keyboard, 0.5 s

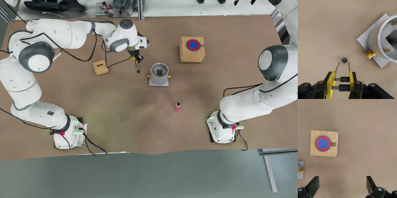R 517 651 808, 1 100 5, 100 -2 6, 87. L -77 989 677, 9 99 6, 72 -2 -69, 40. Camera 1160, 1 93 36, 100 -1 0

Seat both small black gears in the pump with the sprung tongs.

R> x1 L> a2 f15 e1 x1
